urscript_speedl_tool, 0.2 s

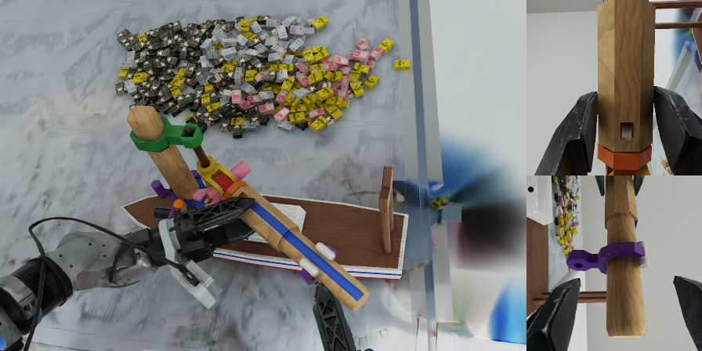R -51 562 214, -22 -6 97, 0 -100 -6, 65. L -135 557 336, 96 -1 27, 0 100 4, 36. Camera 717, -17 81 56, 98 21 0

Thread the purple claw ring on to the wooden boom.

speedl(in_tool([0.000, 0.000, 0.000, 0.00, 0.00, 0.00]), a=5) # right
rq_move(51) # right
speedl(in_tool([-0.019, -0.022, 0.026, 0.16, -0.41, -0.26]), a=5) # left
rq_move(255) # left
